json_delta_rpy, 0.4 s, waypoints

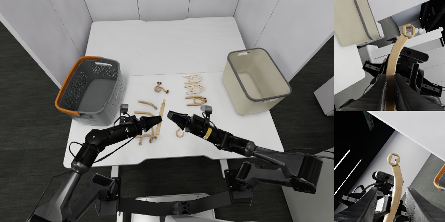R 190 9 397, 40 87 27, 56 0 -83, 34. L 179 60 388, 35 -93 -12, -30 -24 92, 10. Camera -117 46 993, 48 -3 -88, -6 -100 0

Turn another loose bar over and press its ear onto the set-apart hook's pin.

{"right": {"position": {"x": -0.1, "y": 0.0, "z": -0.2}, "grip": 0.33}, "left": {"position": {"x": -5.8, "y": 0.1, "z": 5.6}, "rotation": {"roll": -1.1, "pitch": -1.0, "yaw": -0.6}, "grip": 0.00}}
